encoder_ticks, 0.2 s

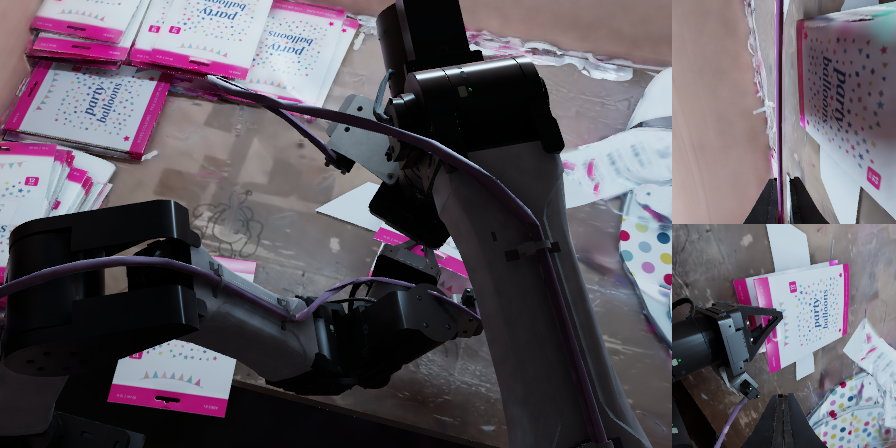R joints 26 80 88 -80 7 -48, 264 -124 269, 34 3 -94, 90 -31 31, 0. L joints -66 117 54 30 -51 65, 307 -129 87, 93 -15 -34, -33 10 -94, 5. Camera -78 -127 833, 46 12 -88, 25 -97 0
2341,2954,3051,1142,2124,1504,0,1300,3377,2660,2388,1464,2789,5

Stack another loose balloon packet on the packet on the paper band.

2341,2954,3051,1142,2124,1504,0,1300,3377,2653,2394,1459,2789,0
